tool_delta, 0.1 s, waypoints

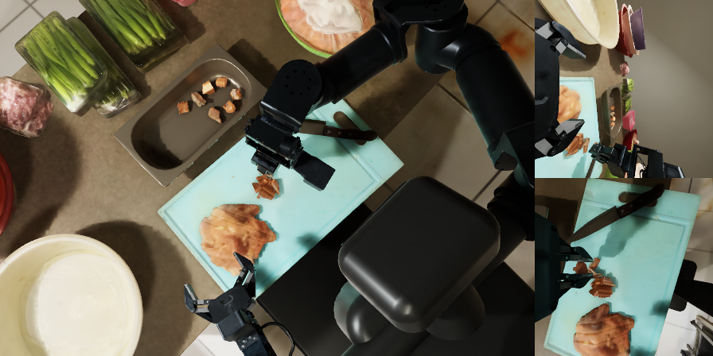R 10 942 187, -1 100 1, -54 0 -84, 23. L -120 873 -38, -53 24 81, 84 1 55, 107. Camera 1012, 0 99 16, 100 0 0

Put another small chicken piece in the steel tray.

R451501478501498526495
